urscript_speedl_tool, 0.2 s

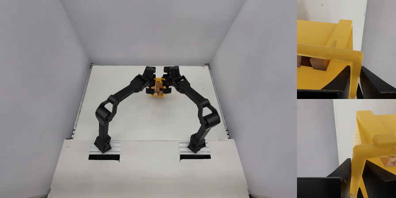R 107 797 614, -41 62 67, -1 74 -68, 9. L 49 792 607, 41 62 66, 2 -74 68, 9. Camera 987, 0 87 48, 100 -1 0

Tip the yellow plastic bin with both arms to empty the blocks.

speedl(in_tool([-0.017, -0.120, 0.136, 0.75, -0.01, -0.37]), a=5) # right
rq_move(255) # right
speedl(in_tool([0.110, 0.114, 0.082, -0.78, 0.01, 0.37]), a=5) # left
rq_move(255) # left
